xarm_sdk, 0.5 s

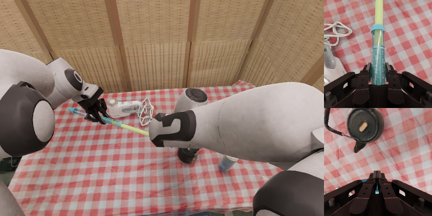R 438 -64 136, 8 20 -98, -94 33 -1, 1. L 556 254 136, -15 -41 -90, -95 32 0, 25. Camera 39 -28 834, 65 0 -76, 1 -100 0
right.set_servo_cartesian([438.4, -63.6, 135.8, -179.6, 12.5, -109.2])
right.set_gripper_position(13)
left.set_servo_cartesian([556.2, 253.7, 136.5, 179.7, -26.0, -108.7])
left.set_gripper_position(253)

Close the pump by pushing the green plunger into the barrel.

right.set_servo_cartesian([470.8, 7.9, 130.0, -179.8, 12.0, -108.4])
right.set_gripper_position(1)
left.set_servo_cartesian([556.0, 253.6, 136.2, 179.7, -26.1, -108.6])
left.set_gripper_position(2)
